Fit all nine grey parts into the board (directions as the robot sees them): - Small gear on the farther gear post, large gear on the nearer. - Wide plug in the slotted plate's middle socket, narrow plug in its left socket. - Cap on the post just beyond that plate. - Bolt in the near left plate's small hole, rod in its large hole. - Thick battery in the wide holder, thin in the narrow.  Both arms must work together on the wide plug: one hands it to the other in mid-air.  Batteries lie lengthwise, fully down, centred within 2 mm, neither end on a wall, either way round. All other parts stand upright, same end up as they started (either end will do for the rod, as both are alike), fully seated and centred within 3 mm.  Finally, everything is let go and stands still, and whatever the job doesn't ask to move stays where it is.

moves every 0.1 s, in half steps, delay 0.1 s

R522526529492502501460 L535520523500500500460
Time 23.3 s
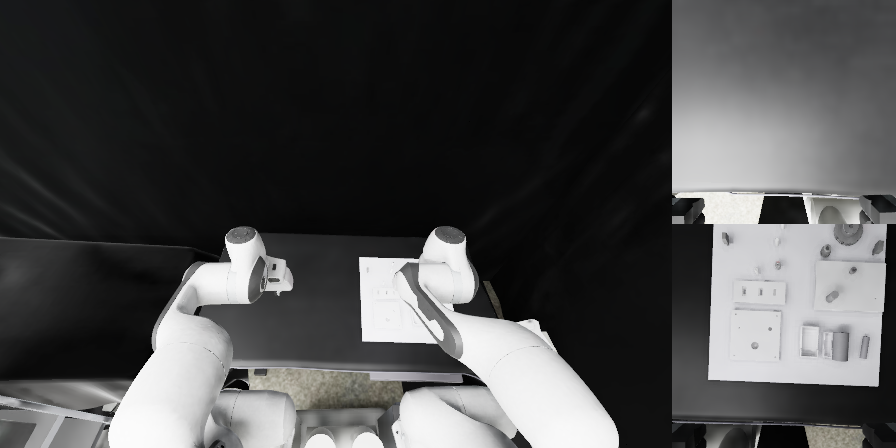C549 R570700349502600498600498503079e572614235 L443701347500600498600500503078e447613234

R544552557486502500460 L569542547500500500460
R568576584478504501469 L602564569500500500466
R583596604472502500491 L622582582496500499488
R591606617467502498508 L627590590494500499508
R593610621467502498500 L624590594494500497500
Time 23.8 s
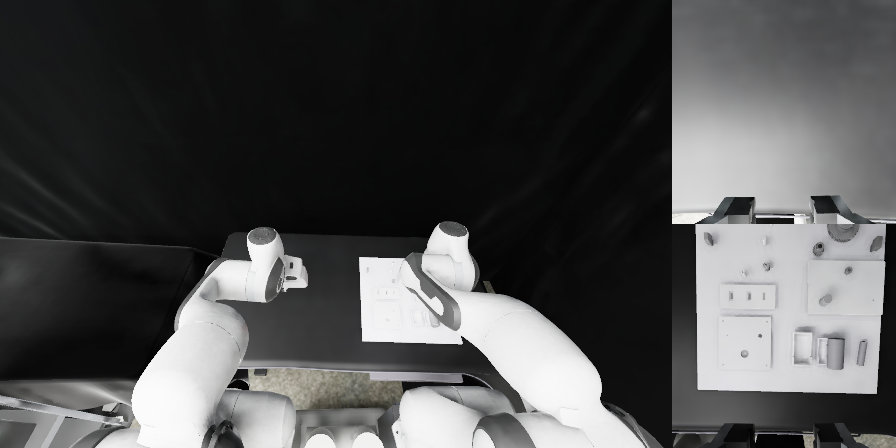C549 R577707357500600492600500500029e573610250 L456707354498600502600501502028e447610243

R591608621467500498500 L624590596494500497500
R591606617469500498500 L622588596494500497500
R588602615469500498500 L624588594494498497500
R588600611469500498500 L624586594494498497500
R588598609470500500500 L622588594
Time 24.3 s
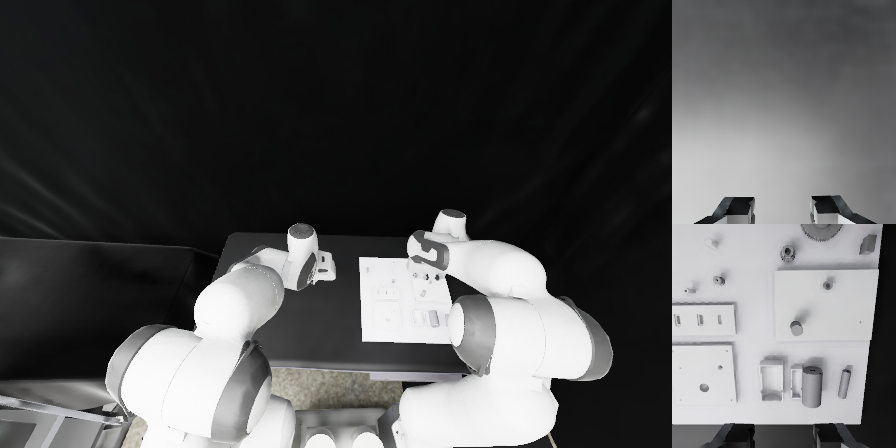C549 R592724376499597476600500497029e575610288 L478720369499600501600501501028e451608271

R587596607470500500500 L620588595
R585596607470500502500 L620588597498500500500
R583598608470502502500 L622590596
R581598606470502504500 L622590596
R579598606470502504500 L624590594500502500500
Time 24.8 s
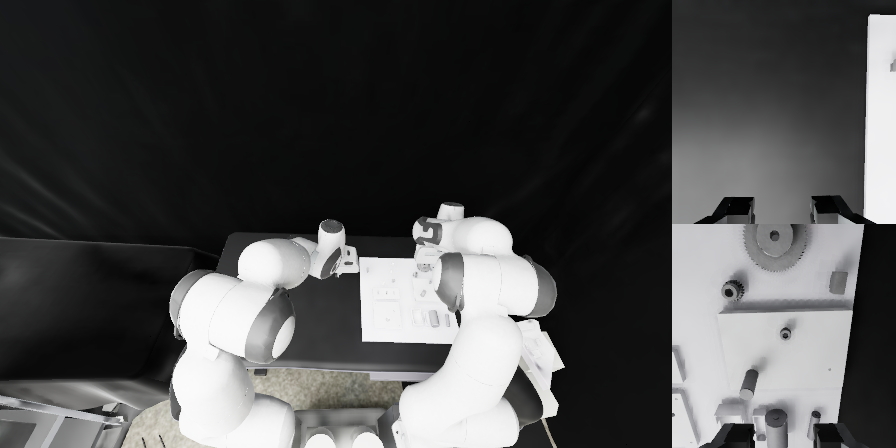C549 R607740393500592460600498496029e580625317 L500733384500600500600500500028e457615297

R567592592475502505500 L624590596
R555586581480502505500 L622590596
R539584561485502506500 L618590597
R529580547489502506500 L616592595
R516556530493500505500 L600586585
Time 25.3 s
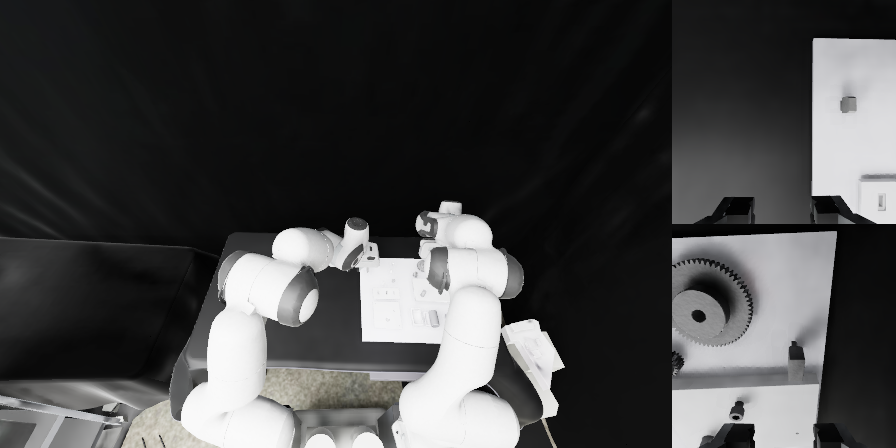C549 R617755407500586449600497495029e585646336 L522746398502600500600498499028e467629316

R509534519495500505500 L585580575499500504500
R504514512497500506500 L565578560
R501502508499500506500 L549578550
R501500504499502506500 L529560536
R500502502499502506500 L515540524
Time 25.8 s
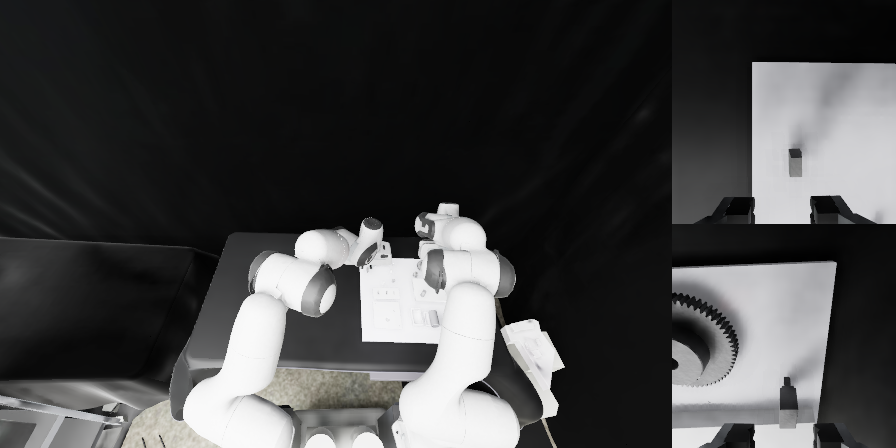C549 R619760410500585447600497495029e586653340 L536759408502600499600498498028e475644327

R502504500 L506522515
R504506499 L502510512
R502508502 L499506508
R500506502 L499508506
R498504502 L501510504
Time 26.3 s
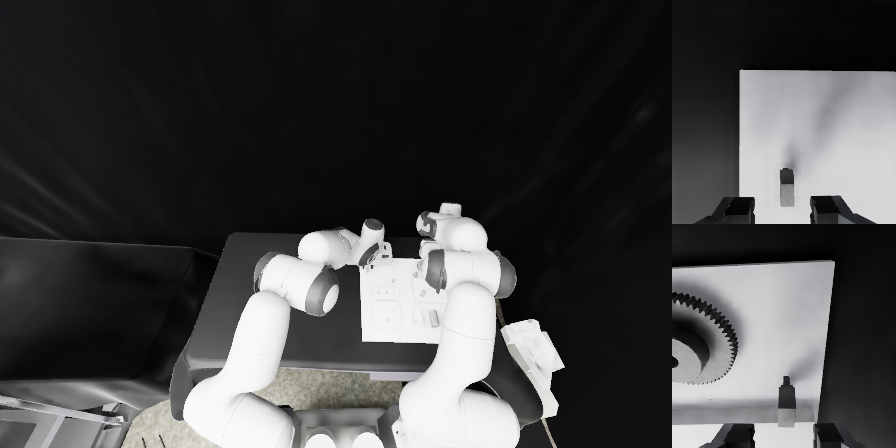C549 R619760410497585447600500495029e587654340 L538761410501600499600499499028e477649329

L502510502
L502508502
R498496500 L502506502
R498496498
hold
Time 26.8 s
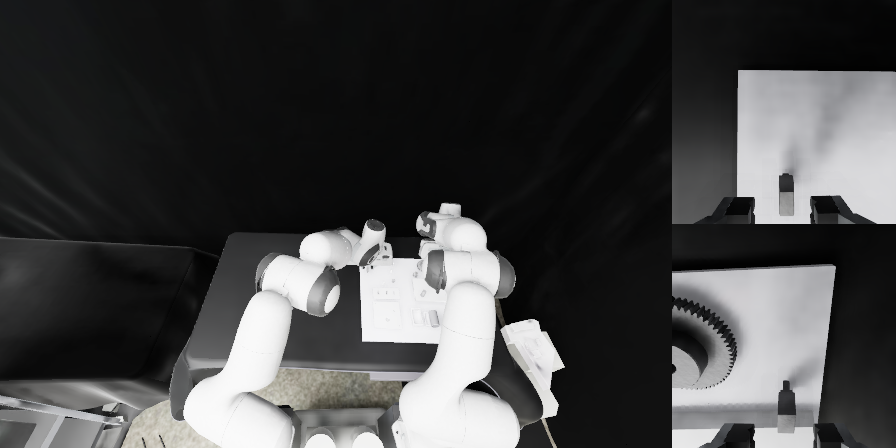C549 R619761410497585447600500495029e587655340 L538763411500600500600500499028e477650330

hold
L498496498
hold
hold
hold
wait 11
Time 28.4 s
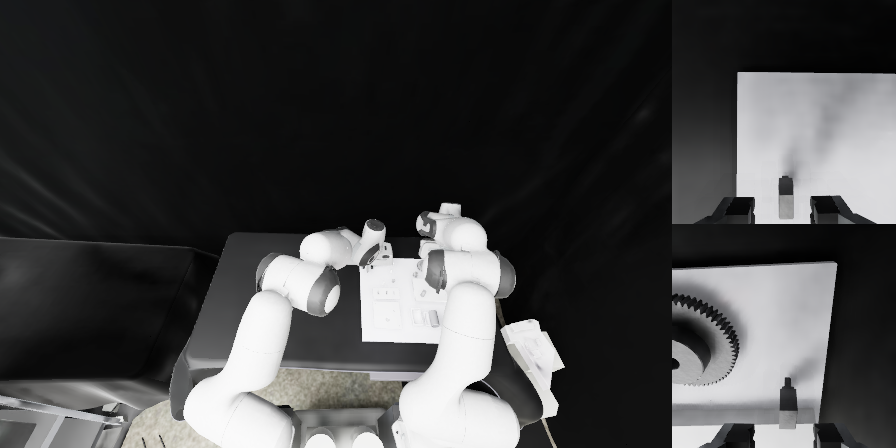C549 R619760410497585447600500495029e587654340 L538763411500600500600500499028e478650330

hold
hold
R502512502 L500506498
R505524503500504498500 L502516498
R505528503 L504522499
R505534507 L504524501
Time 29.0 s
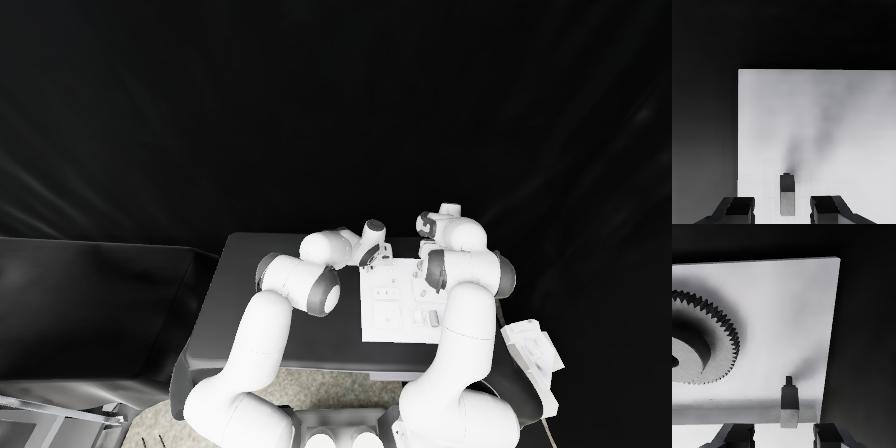C549 R619761409497584446600500494029e587654340 L538763410500600499600500499028e477650330

R507534509502506500500 L507526505
R508534511502506500500 L509528507
R508534511504506499500 L509526509
R510532513504506497500 L511524509
R510528513504506497500 L512524511
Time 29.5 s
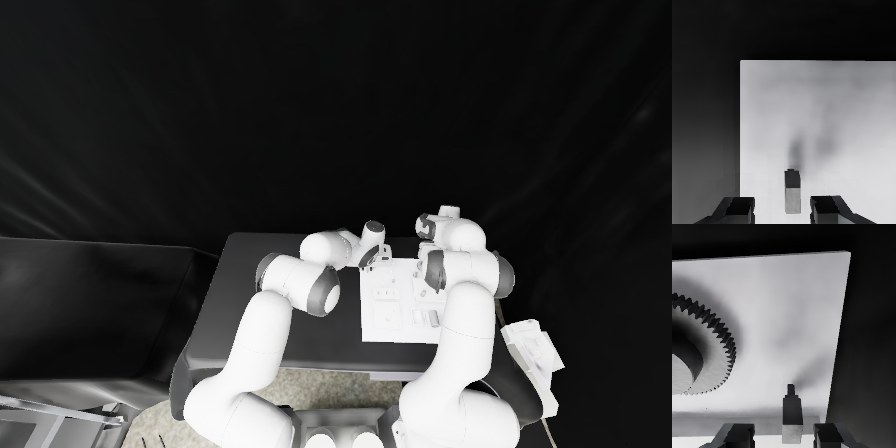C549 R619763409496584446600500494029e587655341 L537764409499600498600501499028e477650330

R510524513 L512522511
R510520513 L512522511
R510518513 L512522511
R510518513 L512520511
R510518513 L510516511
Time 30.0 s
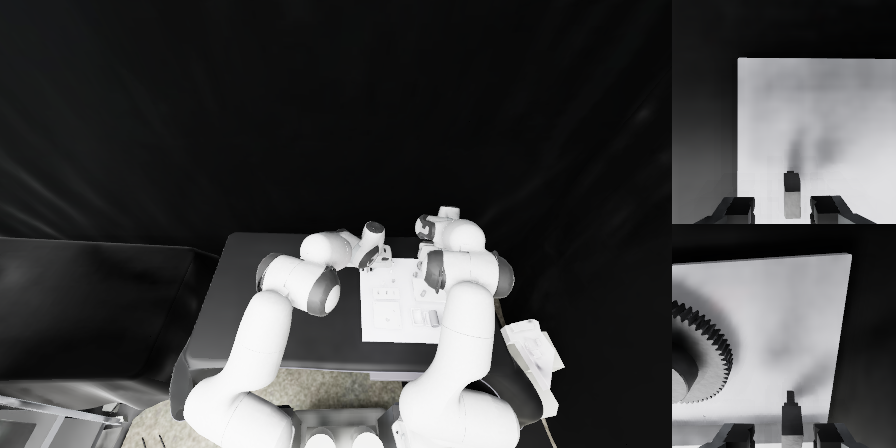C549 R619765409497584446600500493029e587656341 L537766409500600499600500499028e478651330

R510516511 L509508509
R507512509 L507500507
R505506507 L503496506
R501502506 L500494502
R499498504 L498496500
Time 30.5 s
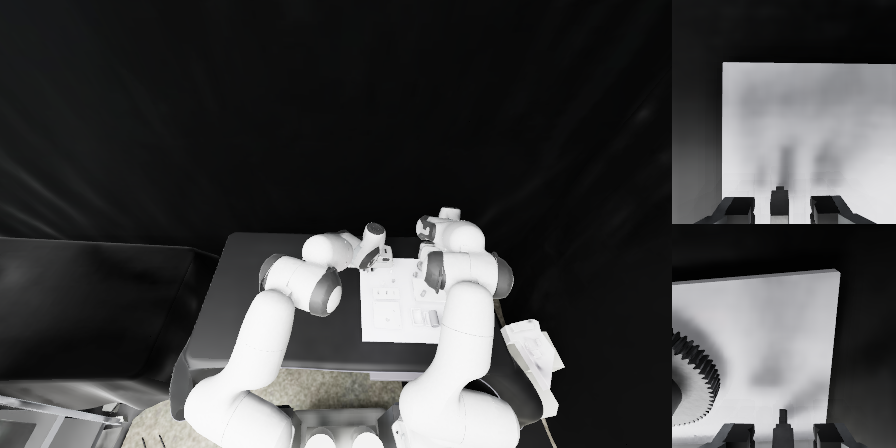C549 R620767410496585447600499491029e588658342 L539767411500600500600500499028e479653331

R498496500 L497498496
R498496498 L497500496
R497496496 L497500496
R497498496 L497500496
R497498496 L497500496
R497498496 L497500496
R497498496 L497498496
R497498496
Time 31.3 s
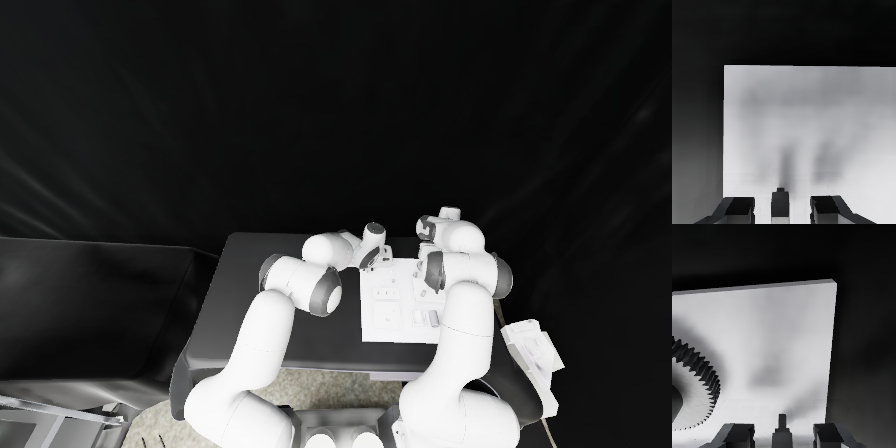C549 R620767411496585448600499491029e588659342 L539767411500600500600500499028e479653331

R497498496
hold
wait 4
R500498498500500500471 L500498498500500500473
R500498498500500500471 L500498498500500500473
R500498498500500500486 L500498498500500500489
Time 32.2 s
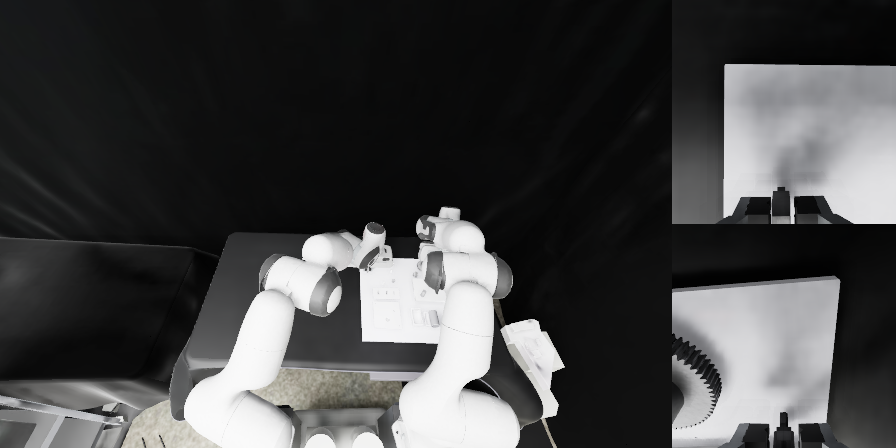C549 R620767410496585447600499491012e588659342 L539767411500600500600500499010e479653331

R500498498500500500491 L498498498500500500493
R500498498500500500491 L500498498500500500493
R500498498500500500491 L500498498500500500493
R500488498 L498486498
R500476498 L500474498
R498466498 L501464494
R498460498 L502456488500500502493
R494454497500504500491 L510456466497500506493
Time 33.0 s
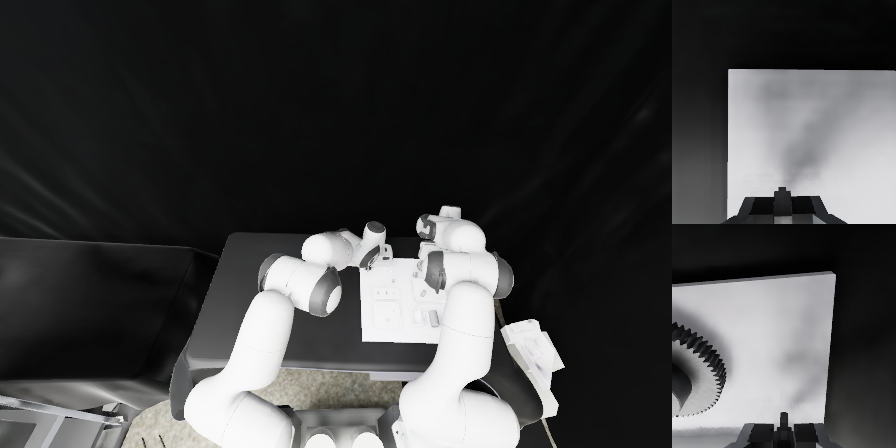C549 R620764410495585447600500491010e588657341 L539765411500600500600500499008e479652330

R487450496500506500491 L515456447495500511493
R475446493500512500491 L524466426492502515493
R462444491500518500491 L529474413492502517493
R458448490500520500491 L527482416492502517493
R452452486500524500491 L525488416493502519493
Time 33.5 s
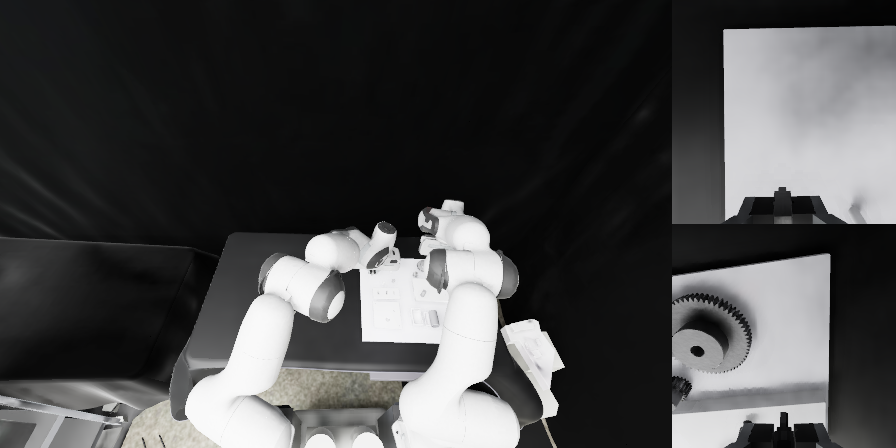C549 R616755410492585448599500484010e587651339 L543759400492600496600508498008e481646325

R450456487500526500491 L522492422493504519493
R462468487500520500491 L513494446496502513493
R462486487500520500491 L510500458497502510493
R460500487500522500491 L505504465497502508493
R470508490500516500491 L502512471497502508493
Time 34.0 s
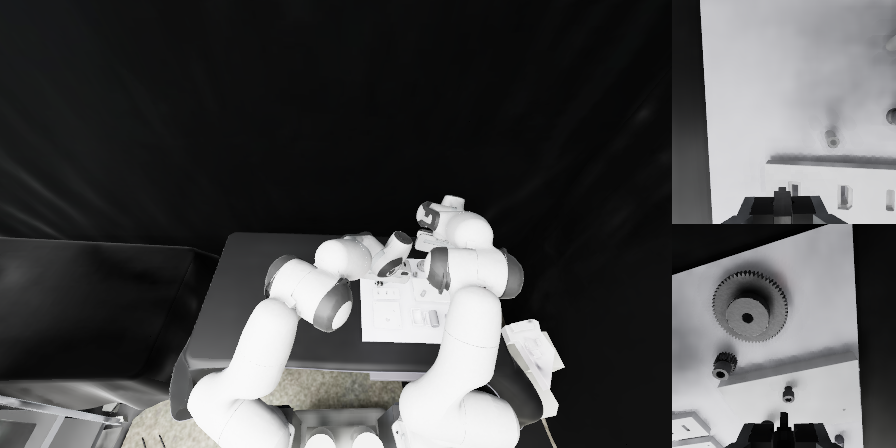C549 R608748408484585449596500470010e585645335 L548758387482598491598517496008e485643321

R483508496502510498491 L505518477497502506493
R494506501504504497491 L504518485
R499504504506502497491 L503522495
R501502506 L502524502
R501502506 L503524506
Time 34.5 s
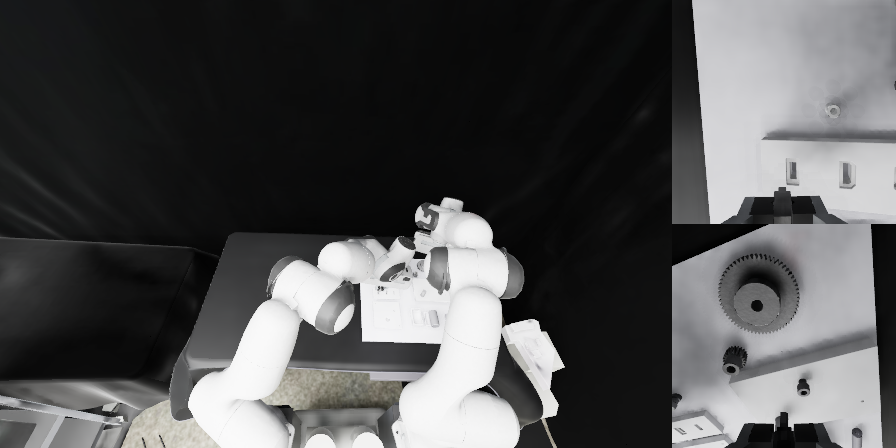C549 R605749407482584449594500466010e584644335 L548760383479597490598521495008e486643320

R501500504 L505526507
L507530507
L509530509
L511530509
L514530510
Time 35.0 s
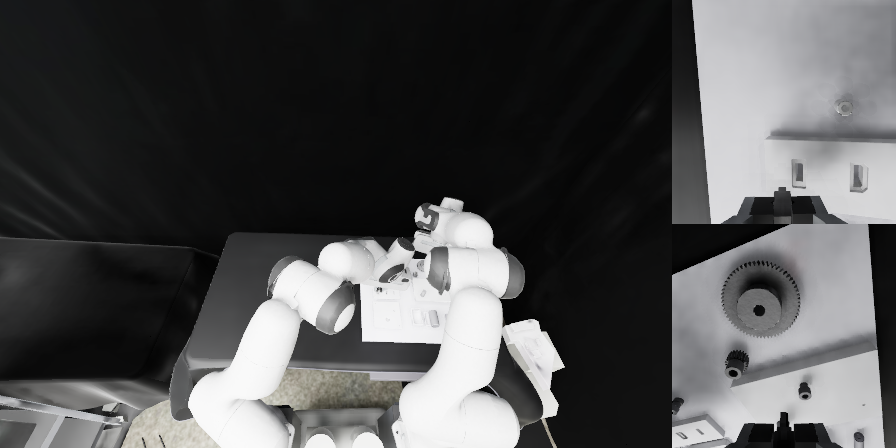C549 R605749407482585451594500465010e584643334 L547762382478597489597522495008e487644320

L514528510
L514524512
L514522512
L514518512
L514518512
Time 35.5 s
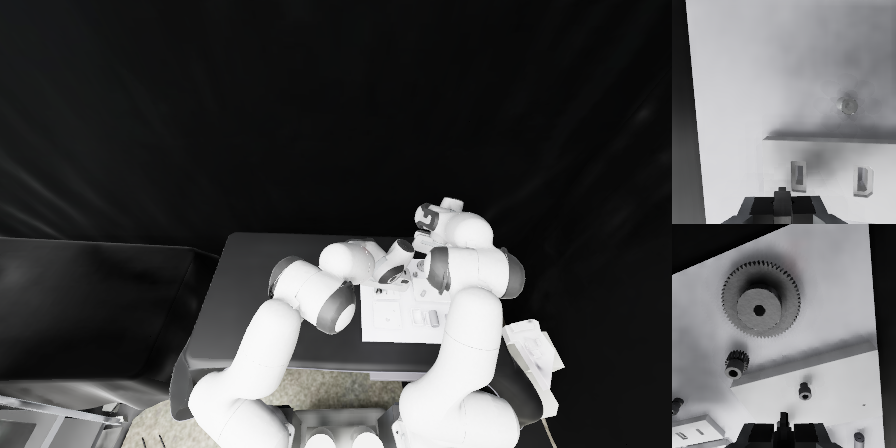C549 R605749407482585451594500465010e584643334 L547764382478597489597522495008e487645321

L514518512
L512516513
L510512511
L507506509
L505506505
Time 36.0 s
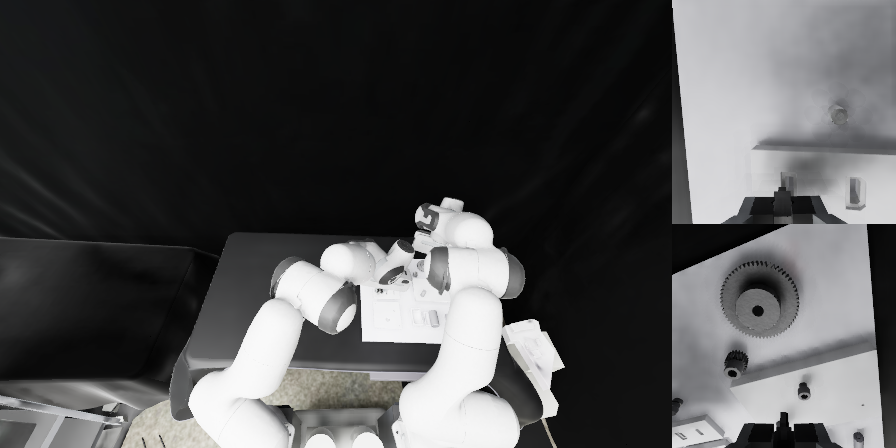C549 R605749407482585451594500465010e584643334 L548765383479597490598521495008e488646321

L500504502
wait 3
L502502502
L505504503
L507504505
L507506507
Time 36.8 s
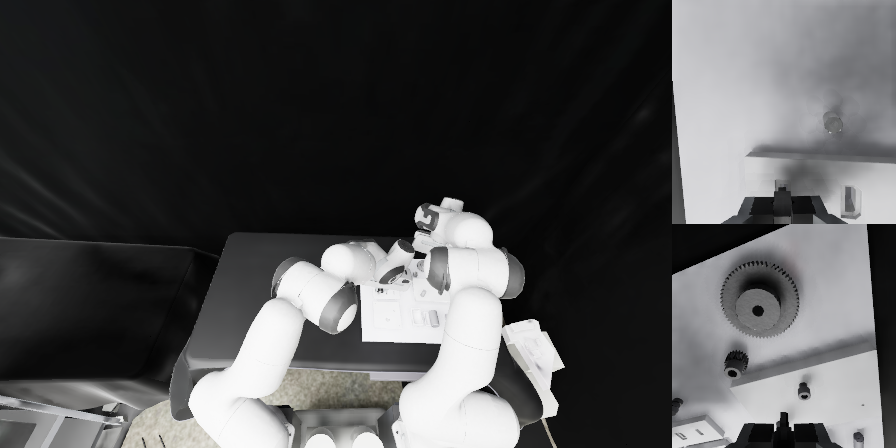C549 R605749407482585451594500465010e584643334 L549766384479597490598521495008e488647322

L507506507
L507504505
L507502505
L507500505
L507500505503500494493
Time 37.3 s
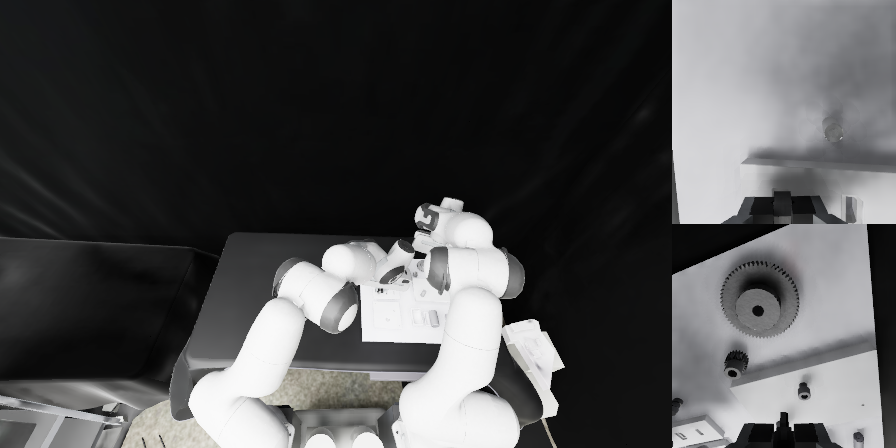C549 R605749407482585451594500465010e584643334 L549767384479597490598521495008e488648322

L505502505506500487493
L505504503509498481493
L503504504513498476493
L502506502512498472493
L500506500512498470493
L498508500512498468493
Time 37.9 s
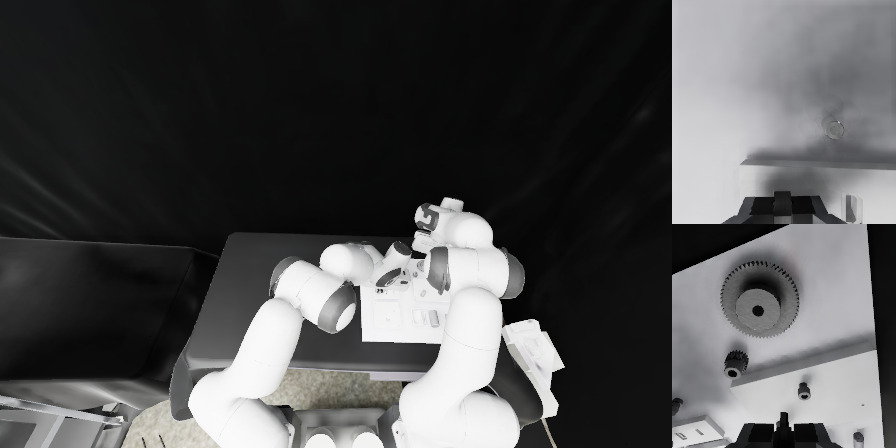C549 R605749407482585451594500465010e584643334 L549767384485599495599515496008e487646321

L498510498512498468493
L498510498507498475493
L498510498504498481493
L500508498500500488493
L500510498499500492493
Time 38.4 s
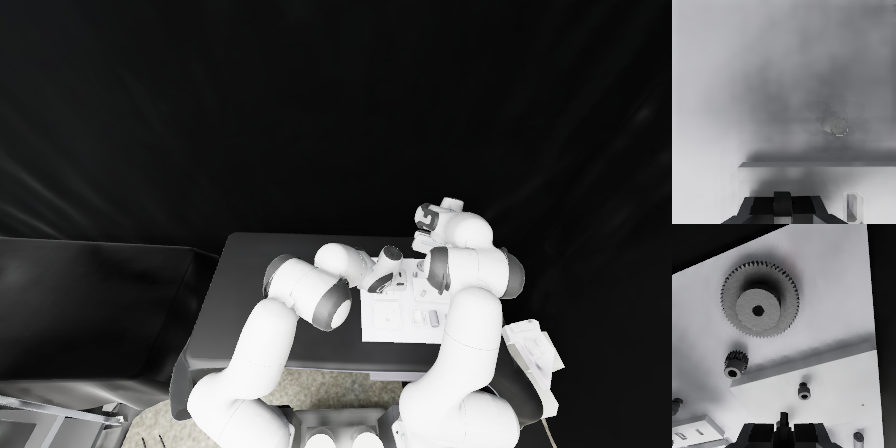C549 R605749407482585451594500465010e584643334 L548768384496600501600504497008e484643321

L500506498499500492493
L500502498499500492493
L500502498499500492493
L500502498499500492493
L500502498499500492493
L500502498499500492493
L500496498499500492540
L502490500499500492540
L500478498497500492535
L497468496497500494513
